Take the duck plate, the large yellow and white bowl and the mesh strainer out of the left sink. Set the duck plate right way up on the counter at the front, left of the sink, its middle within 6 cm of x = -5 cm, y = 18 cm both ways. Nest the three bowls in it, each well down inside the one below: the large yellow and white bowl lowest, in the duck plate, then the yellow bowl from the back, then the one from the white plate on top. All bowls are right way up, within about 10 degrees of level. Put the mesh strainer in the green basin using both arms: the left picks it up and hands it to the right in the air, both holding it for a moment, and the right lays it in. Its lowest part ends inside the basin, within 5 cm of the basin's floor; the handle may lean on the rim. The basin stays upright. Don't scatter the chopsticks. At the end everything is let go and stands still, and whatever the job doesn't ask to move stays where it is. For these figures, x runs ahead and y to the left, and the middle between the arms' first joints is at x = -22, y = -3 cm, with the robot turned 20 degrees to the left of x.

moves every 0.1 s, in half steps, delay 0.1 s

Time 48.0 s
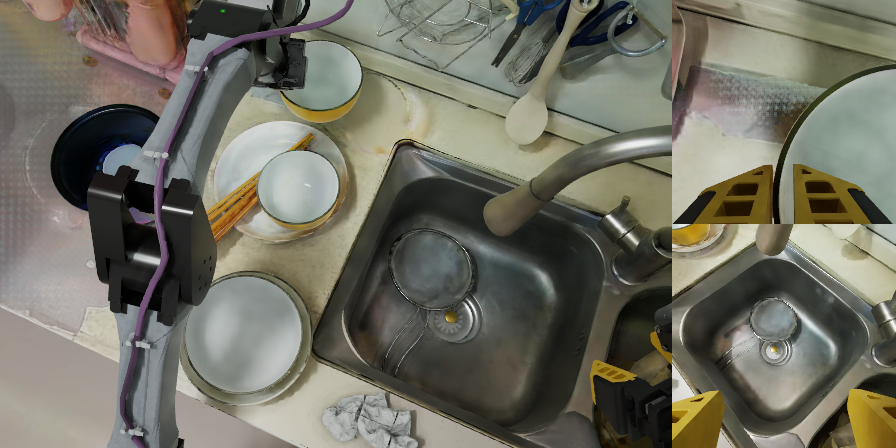C570 R575649269471570566592500540063 L482679374511589544599496484007

L468358435509492502494
L466362428509490502494
L467370421511488502494
L467388411509488502494
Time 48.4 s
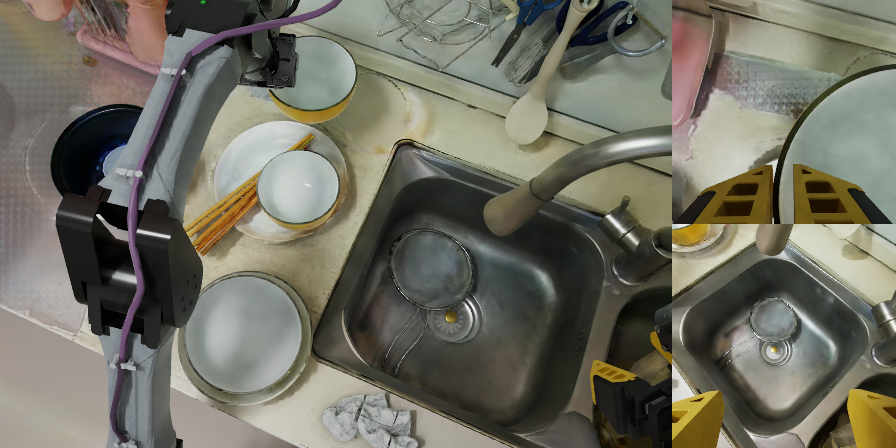C570 R575649269471570566592500540063 L479668366509589544599497486007

L467402405509488502494
L471416404511488502494
L475426405512488499494
L481434410514488499494
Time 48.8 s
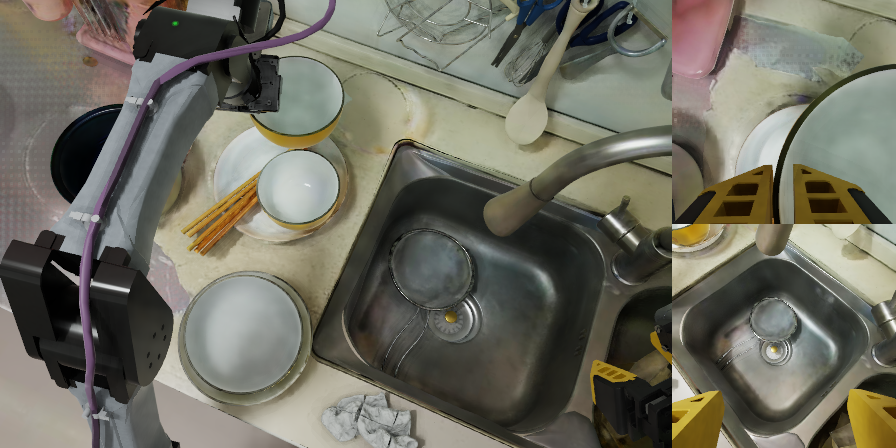C570 R575649269471570566592500540063 L474662351505591541599500489007

L485436419518488498494
L490438424520490500494
L490440424522490499494
L490444424522490499494
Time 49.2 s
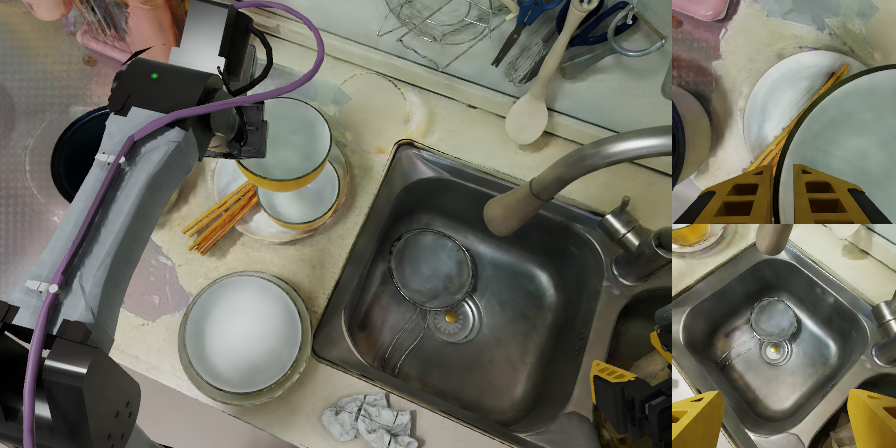C570 R575649269471570566592500540063 L471661335502592539600501493007

L488446425522490499494
L486448425520490500494
L486452425520490500494
L486454423518488498494
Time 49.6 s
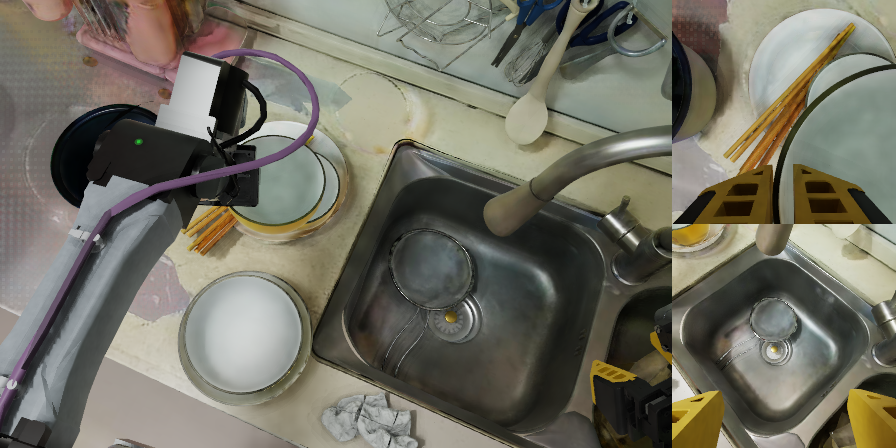C570 R575649269471570566592500540063 L468661321499591541600503495007

L485460421518488498494
L482462418516488501494
L481468412513488501494
L479470410511488502494
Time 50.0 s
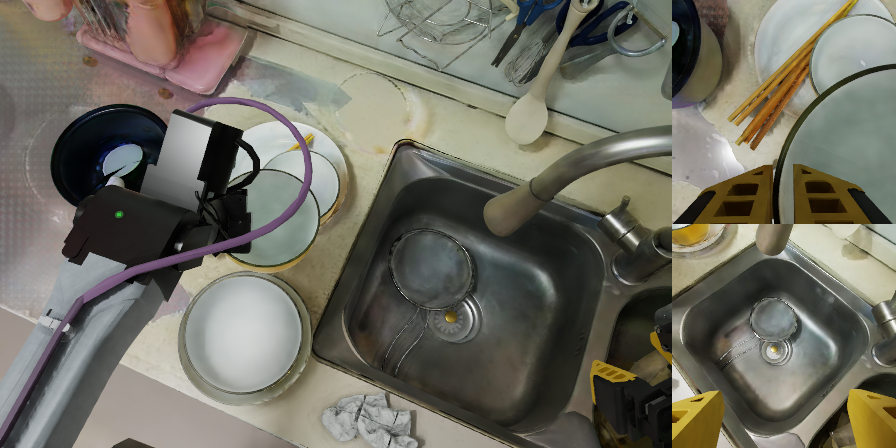C570 R575649269471570566592500540063 L467659308498590544600503497007

L476476407509486502494
L473480403507486503494
L471484402505486505494
L470492408505486505494
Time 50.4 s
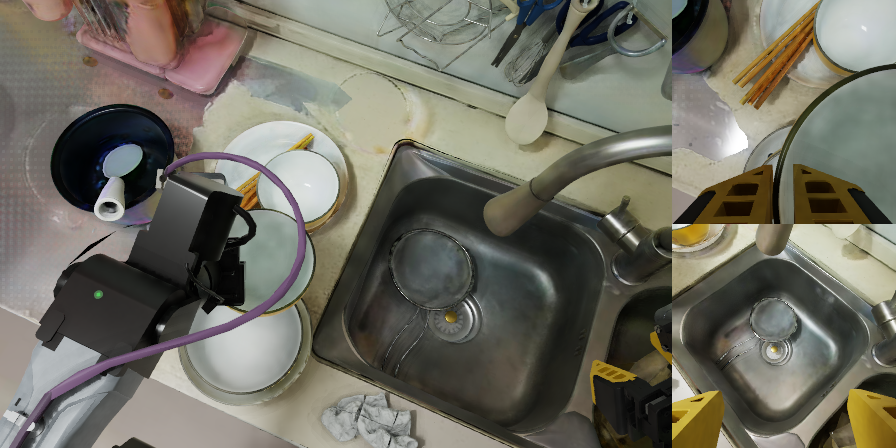C570 R575649269471570566592500540063 L466659295497589546600503499007

L468498419505486505494
L469502433505486503494
L471506453505486503494
L477508470505488503494
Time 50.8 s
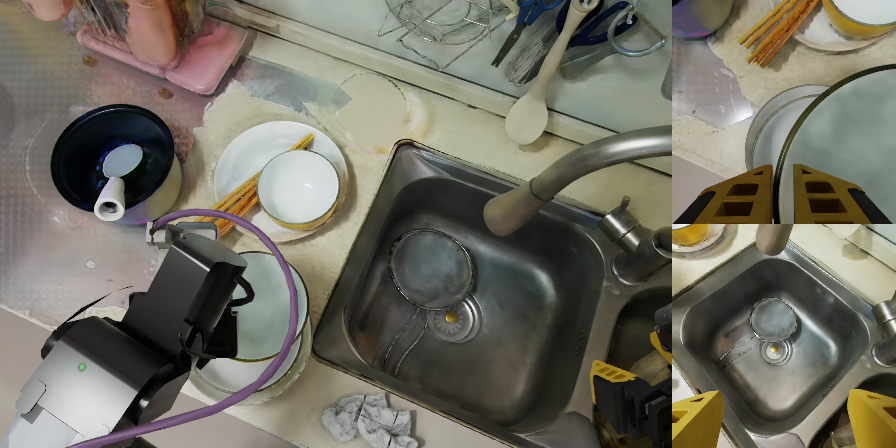C570 R575649269471570566592500540063 L464661283496589546600504501007

L479508480507488503494
L483502485509490502494
L485496489511492502494
L489488494512494499494
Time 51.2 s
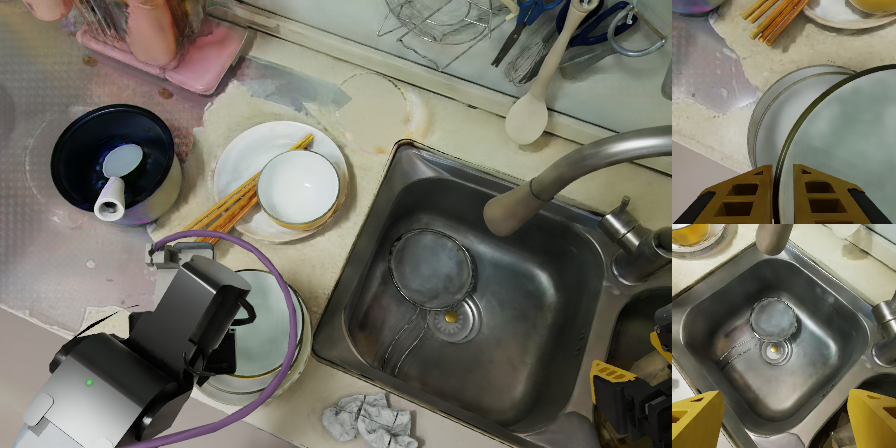C570 R575649269471570566592500540063 L463666279493590543600506504007

L489490498512494499494
L490492502512494499494
L493494504512494499494
L493486508514494499494
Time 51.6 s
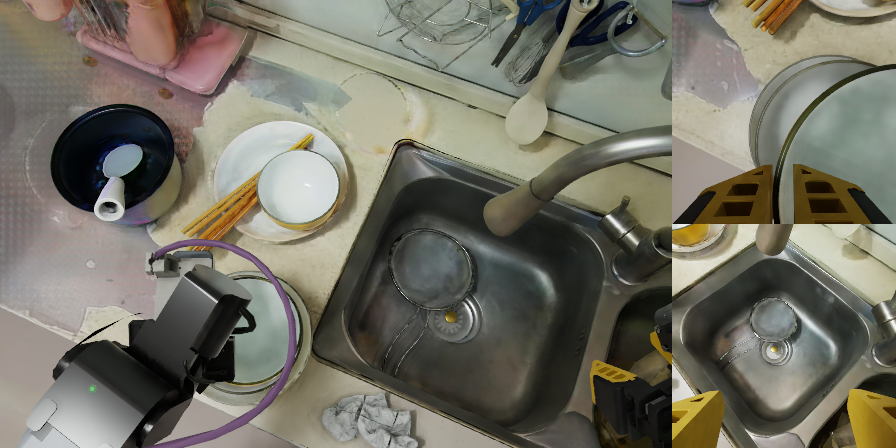C570 R575649269471570566592500540063 L462668278492590542600507504007

L496480511516494497494
L497474513516494497494
L496474511516496497494
L496476509516496499494
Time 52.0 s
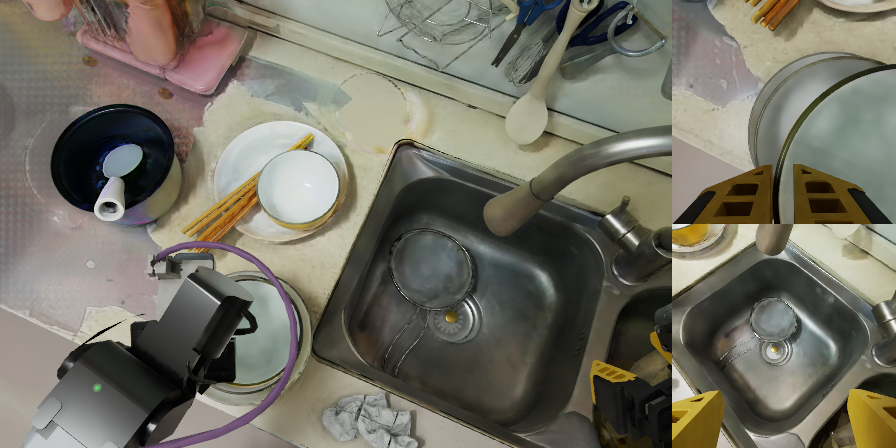C570 R575649269471570566592500540063 L462669278492590542600507504007

L496476509516496499494
L496478509512496497494
L495484507508496498494
L499490506
